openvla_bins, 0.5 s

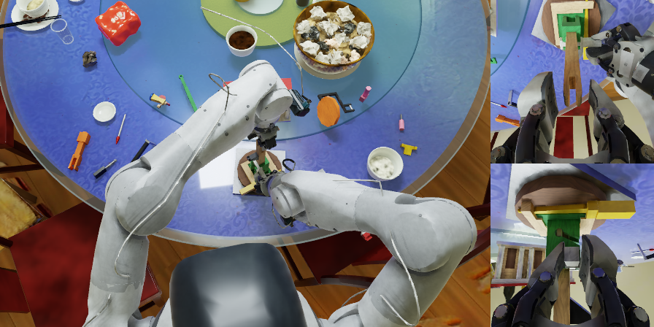R 54 44 1106, -25 -10 96, -88 45 -18, 15. L 43 -56 987, 3 36 93, 48 81 -33, 34. Camera 1139, -1 -36 -93

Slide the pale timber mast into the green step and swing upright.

128 128 128 128 128 128 0 127 116 100 156 144 96 71
